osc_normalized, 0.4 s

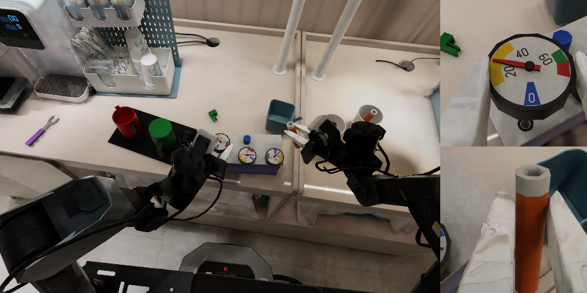R 445 -130 159, 66 64 -40, 74 -65 18, 18. L 368 61 187, 86 -37 -37, -40 -92 -1, 50. Camera 69 30 762, 45 4 -89, 10 -100 0

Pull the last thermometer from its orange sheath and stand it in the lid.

[0.000, 0.000, 0.000, 0.000, 0.000, 0.000, 1.00, 0.018, 0.029, -0.022, 0.000, 0.000, 0.000, 0.82]
